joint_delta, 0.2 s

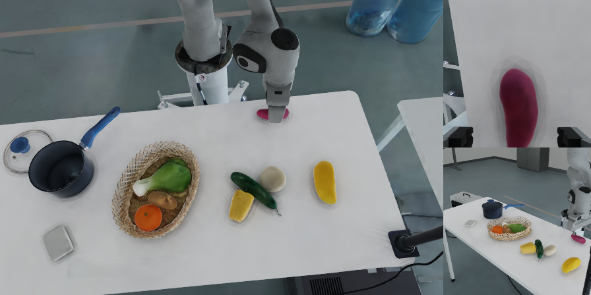R joints 8 17 38 -151 -33 161 20, 252 332 73, -1 1 -100, 98 19 -1, 71. Camera 836 356 895, -42 -16 -89, -26 96 -5

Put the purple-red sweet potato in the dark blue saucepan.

R535530456520446508521501
